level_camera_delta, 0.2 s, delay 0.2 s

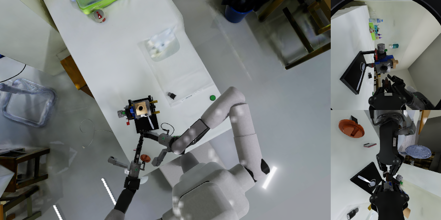R -128 1159 -58, -73 65 23, -65 -76 8, 26. L -139 1165 -88, 22 -9 97, 6 -99 -10, 14. Camera 1318, -1 100 5, 100 1 0

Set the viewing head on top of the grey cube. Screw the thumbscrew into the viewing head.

R537476497491505504501 L500500500500500500486
